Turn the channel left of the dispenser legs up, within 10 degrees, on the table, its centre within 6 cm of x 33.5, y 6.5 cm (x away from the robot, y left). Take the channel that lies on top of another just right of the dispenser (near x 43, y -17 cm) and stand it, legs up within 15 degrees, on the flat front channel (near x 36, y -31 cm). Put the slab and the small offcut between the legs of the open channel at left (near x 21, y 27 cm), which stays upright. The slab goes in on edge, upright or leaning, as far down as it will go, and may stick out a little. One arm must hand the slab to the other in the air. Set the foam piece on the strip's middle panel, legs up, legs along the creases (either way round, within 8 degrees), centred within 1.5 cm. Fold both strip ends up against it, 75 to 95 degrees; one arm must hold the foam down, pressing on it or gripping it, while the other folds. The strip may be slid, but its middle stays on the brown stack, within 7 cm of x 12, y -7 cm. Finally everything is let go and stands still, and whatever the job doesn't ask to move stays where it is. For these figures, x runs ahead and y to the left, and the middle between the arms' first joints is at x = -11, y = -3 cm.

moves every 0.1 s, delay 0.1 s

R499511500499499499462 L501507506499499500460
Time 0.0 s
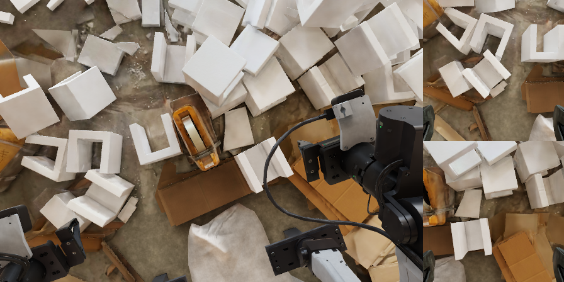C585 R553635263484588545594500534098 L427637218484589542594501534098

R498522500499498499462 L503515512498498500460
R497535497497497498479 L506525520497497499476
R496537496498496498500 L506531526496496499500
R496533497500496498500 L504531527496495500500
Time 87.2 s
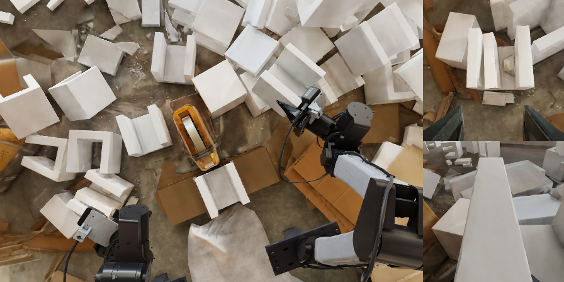C585 R546695294425528561564508576020 L437687213442579522548510587049

R501512502
R500512501
R500512501
R500510501
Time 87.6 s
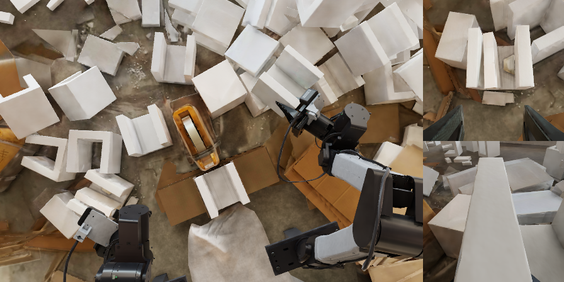C585 R546698294425527561564506576020 L438687213442579522548510587049

R500507501
R500504501499500500531
R500504500499500500531
R500504500498500500525
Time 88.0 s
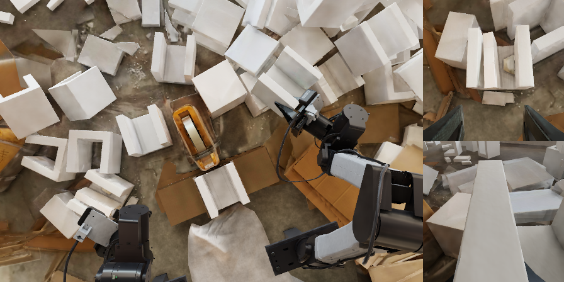C585 R546698294425527561564506576048 L438687213442579522548510587049

R500504500
R500502500
R500502501
hold
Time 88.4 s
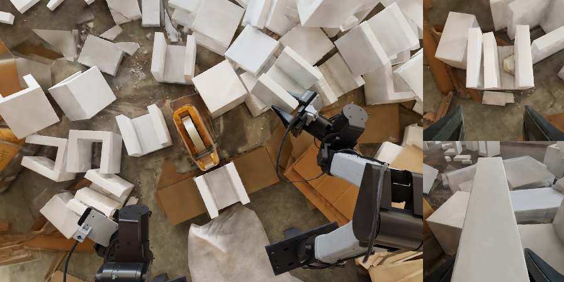C585 R546699294425527561564506576049 L438687213442579522548510587049

R509496490500499500500
R517490480500497500500
R525482473
R526474468501497500500
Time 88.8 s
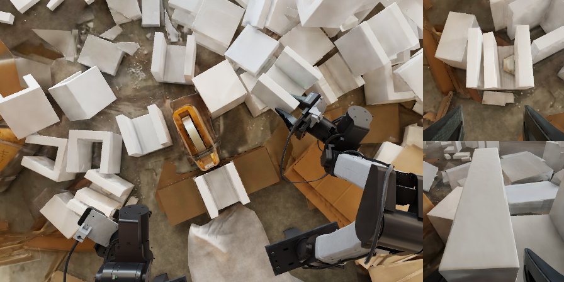C585 R552699291426529561565507575049 L438687213442579522548510587049

R516477472501496501500
R512471472499496502500
R511463472497497502500
R513454476498498502500
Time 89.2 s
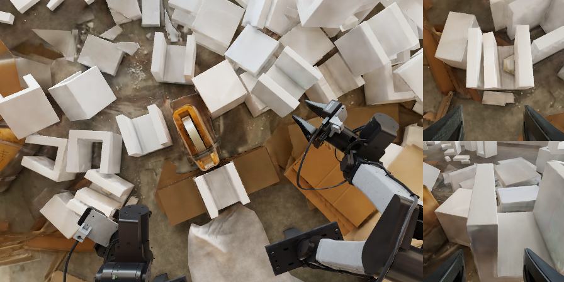C585 R559690285426529561565506575049 L438687213442579522548510587049

R513449483500499501500
R504468487498498503500
R497487488496498504500
R494497490496498504500
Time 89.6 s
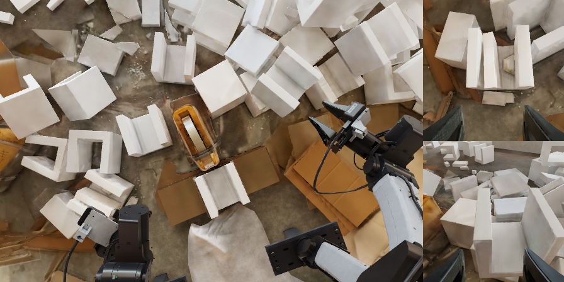C585 R564678282427528562566504575049 L438687213442579522548510587049

R496496493498498503500
R497495495
R497494496
R498493498
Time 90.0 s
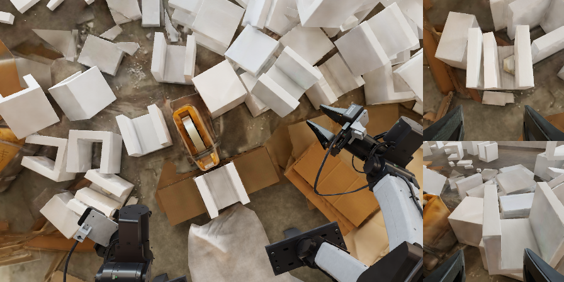C585 R563679281426529561565508576049 L438687213442579522548510587049

R499493500
R500494500
R501497501
R501498501
